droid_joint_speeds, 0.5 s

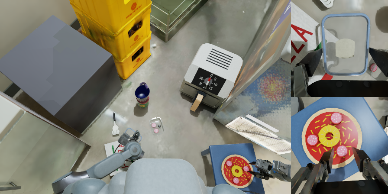R joints 11 -31 -81 102 21 12 -56, 133 -516 307, 14 34 -93, 92 -39 0, 41. L joints 60 -57 27 -103 -98 -28 -65, 319 135 90, 40 8 -91, 78 -56 29, 91. Camera 74 31 1449, 37 2 -93, 2 -100 -1

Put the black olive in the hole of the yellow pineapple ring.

[0.00, 0.22, 0.12, 0.28, -0.14, -0.26, 0.02, 0.71, 0.00, 0.00, 0.00, 0.00, 0.00, 0.00, 0.00, 0.50]
